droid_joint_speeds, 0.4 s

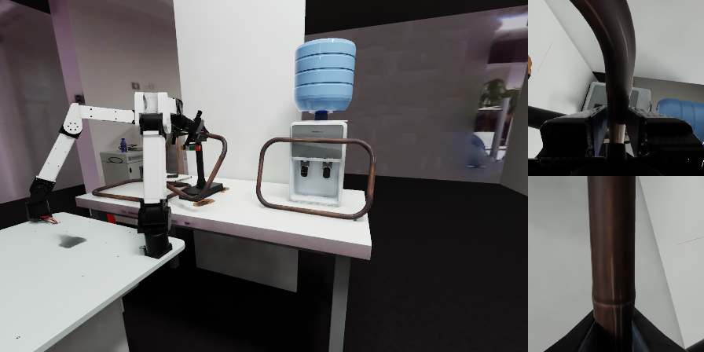R joints 31 109 109 -39 45 125, 486 -142 312, 84 -30 -45, -39 24 -89, 19. L joints -24 118 114 -12 18 94, 536 -15 324, 67 -69 -29, 23 -17 96, 20. Camera -436 -820 377, 90 37 -23, 38 -92 -1

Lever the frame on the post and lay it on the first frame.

[-0.20, -0.15, -0.11, 0.27, -0.43, -0.47, 1.00, -0.20, -0.19, -0.15, 0.06, -0.55, -0.08, 1.00]
